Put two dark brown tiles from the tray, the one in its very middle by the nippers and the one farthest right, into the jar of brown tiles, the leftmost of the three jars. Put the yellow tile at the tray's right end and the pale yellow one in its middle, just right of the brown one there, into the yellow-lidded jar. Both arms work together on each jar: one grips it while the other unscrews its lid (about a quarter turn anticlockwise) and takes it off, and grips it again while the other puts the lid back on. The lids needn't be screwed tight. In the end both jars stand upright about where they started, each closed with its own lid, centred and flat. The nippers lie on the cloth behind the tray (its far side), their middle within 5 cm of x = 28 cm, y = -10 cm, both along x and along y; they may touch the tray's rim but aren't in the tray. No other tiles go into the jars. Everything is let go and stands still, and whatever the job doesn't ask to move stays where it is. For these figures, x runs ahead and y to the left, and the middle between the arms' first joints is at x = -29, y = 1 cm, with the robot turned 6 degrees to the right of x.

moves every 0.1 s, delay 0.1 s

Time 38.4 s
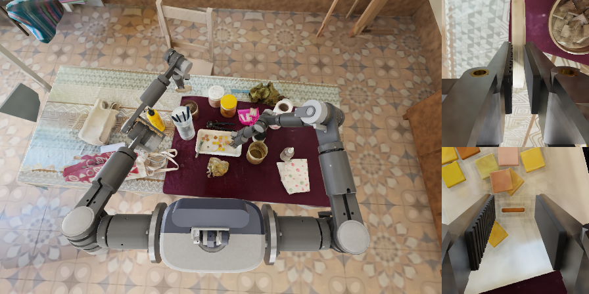C570 R524810372469594514537499593034e599667341 L455763436497597524511524404009e422697345

hold
hold
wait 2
R500501500500500500480
R500501500500500500480
R500500500500500500487
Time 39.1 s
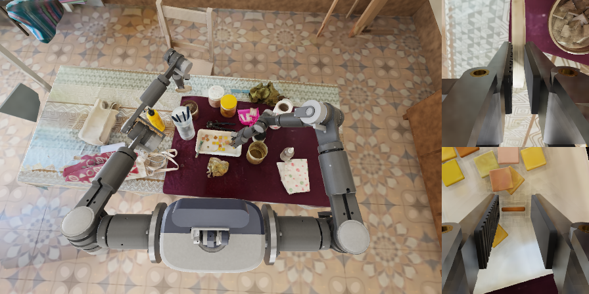C570 R524810372469594514537499593022e599667341 L455763436497597524511524404009e422697345

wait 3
R500496500500500500507
R500492500
R500484501
R500477501
R490467509501500503500e514487497
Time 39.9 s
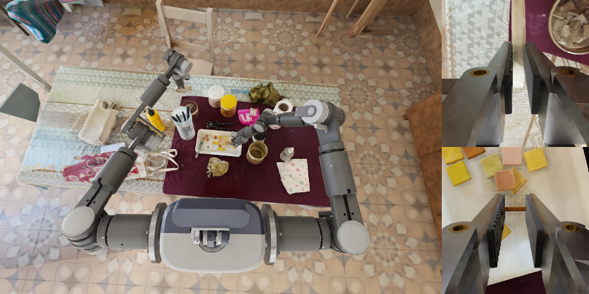C570 R524807371469594513537499593017e599665341 L455763436497597524511524404009e422697345

R481460517503501506500e517490497
R465466530505504510500
R454473539506504513500
R451476540506504514500e503524504
R452479538506504514500
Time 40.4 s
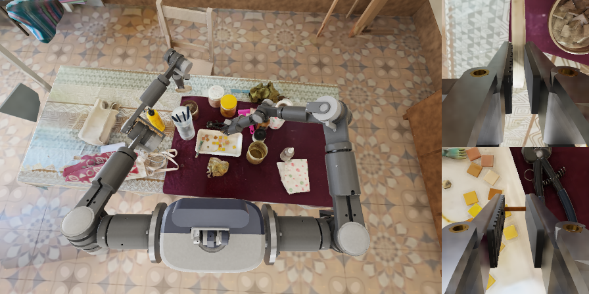C570 R508789385455587522540497591017e603664340 L455763436497597524511524404009e422697345

R451479539506504515500
R451479538505504514500
R452481537505505514500
R451483537506505515500
R455499530504503510500e479555497
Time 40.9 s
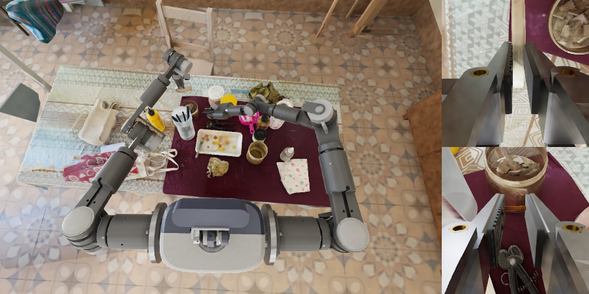C570 R485778406438570535547497588017e600678342 L455763436497597524511524404009e422697345

R460514524501502506500e470560492
R464524519499501504500
R468532513
R475526508
R481519503
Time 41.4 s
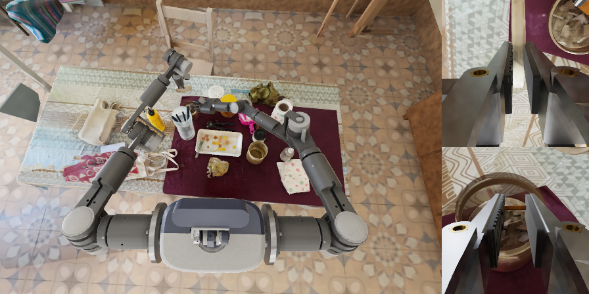C570 R465786421433562540549497587017e582706337 L455763436497597524511524404009e422697345

R490509501
R495503498
hold
hold
hold
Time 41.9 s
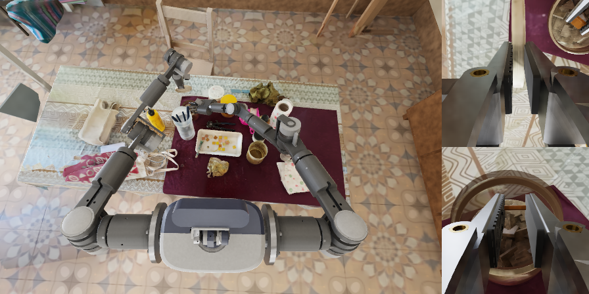C570 R461789421432562540550498587017e574711334 L455763436497597524511524404009e422697345

hold
R500500500500500500514
R501500500500501500511
R500500500500500500507
hold
hold
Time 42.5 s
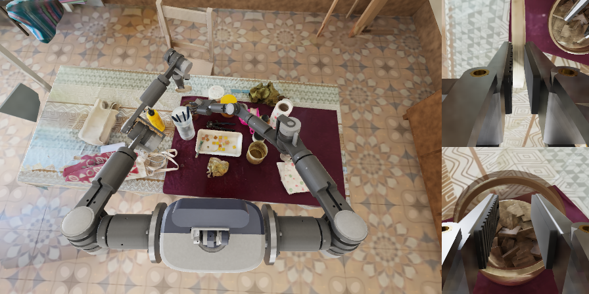C570 R461789421432562540549498587027e575710334 L455763436497597524511524404009e422697345

hold
R507492496
R514484492
R528475488501500499500
R538469485
